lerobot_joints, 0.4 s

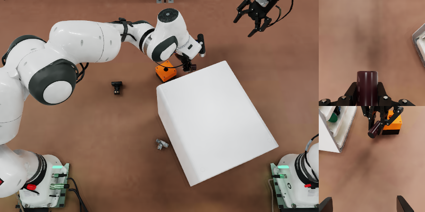R joints 4 26 4 -96 30 103 -127, 576 -322 207, -31 48 -82, 84 55 0, 89. L joints -41 46 -15 -86 -1 144 40, 462 -103 92, 0 -30 -95, -100 -3 0, 31. Camera -112 18 1019, 38 2 -93, 0 -100 -2
{"right_j1.pos": 3.8, "right_j2.pos": 25.7, "right_j3.pos": 3.7, "right_j4.pos": -95.7, "right_j5.pos": 29.8, "right_j6.pos": 103.5, "right_j7.pos": -127.1, "right_grip.pos": 100, "left_j1.pos": -41.1, "left_j2.pos": 45.6, "left_j3.pos": -14.5, "left_j4.pos": -85.5, "left_j5.pos": -1.2, "left_j6.pos": 143.6, "left_j7.pos": 39.8, "left_grip.pos": 34}

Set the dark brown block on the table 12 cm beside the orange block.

{"right_j1.pos": 3.8, "right_j2.pos": 25.7, "right_j3.pos": 3.7, "right_j4.pos": -95.7, "right_j5.pos": 29.8, "right_j6.pos": 103.5, "right_j7.pos": -127.1, "right_grip.pos": 100, "left_j1.pos": -41.8, "left_j2.pos": 53.2, "left_j3.pos": -14.1, "left_j4.pos": -79.0, "left_j5.pos": -0.1, "left_j6.pos": 144.6, "left_j7.pos": 40.5, "left_grip.pos": 0}
